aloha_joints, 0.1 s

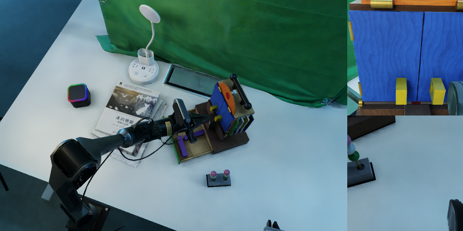R joints 9 16 -17 -4 41 5, 165 -280 162, 80 8 -60, 10 -100 0, 12. L joints -26 104 -56 46 -42 -30, 416 8 196, 61 -78 -16, -79 -62 1, 0. Camera 31 -19 1020, 39 15 -91, 35 -94 0
[-0.461, 1.811, -0.985, 0.798, -0.729, -0.516, 0.00, 0.164, 0.286, -0.292, -0.074, 0.720, 0.089, 0.12]

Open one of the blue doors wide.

[-0.477, 1.830, -0.964, 0.732, -0.748, -0.438, 0.26, 0.164, 0.286, -0.292, -0.074, 0.720, 0.089, 0.11]
